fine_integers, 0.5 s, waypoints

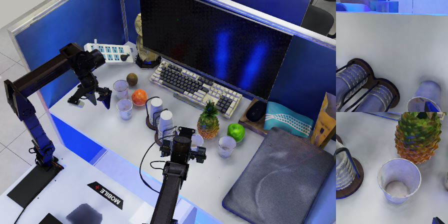R 298 -192 169, 76 27 -59, 34 -94 0, 88. L 244 167 232, -5 -40 -91, 6 91 -40, 82. Camera -294 -497 1241, 51 33 -79, 55 -84 0
29783,-19164,16919,-26354,-4625,-13295,8750,24448,16724,23188,-1059,-30345,6406,8205

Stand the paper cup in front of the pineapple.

done
